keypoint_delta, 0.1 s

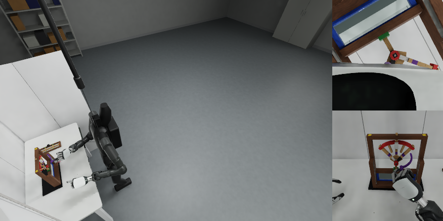R -1109 1499 767, -76 21 -61, 46 -50 -74, 16, tips -58 134 172, -53 173 165, -41 122 106, -58 127 97, -85 124 93. L -879 1522 580, -88 44 17, -45 -67 -59, 45, tips -5 119 188, -5 185 181, 5 124 115, 24 130 113, 45 130 116. Camera 1692, 0 72 70, 100 0 0

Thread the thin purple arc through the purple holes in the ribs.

R486526487504493495490512517t500500500 L500500500497496497502504503t500501500i500499500
